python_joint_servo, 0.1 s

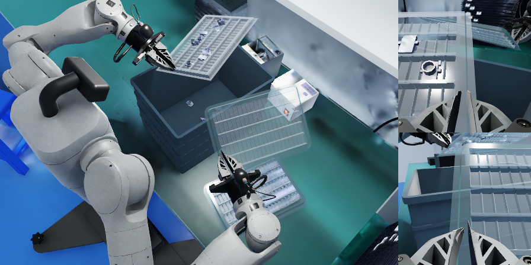R joints -136 -40 133 -113 52 4 75, 285 -239 279, 36 92 -17, 93 -37 -3, 9. L joints 75 -25 -83 -128 -58 41 -43, 355 61 355, 27 -87 -42, -96 -29 -1, 10. Camera -59 -522 1135, 35 38 -86, 75 -67 0
right.servo_j([-2.370, -0.690, 2.319, -1.964, 0.911, 0.074, 1.317])
right.gripper.move(0.009)
left.servo_j([1.304, -0.435, -1.455, -2.226, -1.018, 0.722, -0.743])
left.gripper.move(0.010)

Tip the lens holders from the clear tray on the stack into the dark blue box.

right.servo_j([-2.446, -0.690, 2.364, -1.907, 0.747, 0.015, 1.341])
right.gripper.move(0.000)
left.servo_j([1.201, -0.482, -1.333, -2.249, -1.047, 0.744, -0.809])
left.gripper.move(0.000)
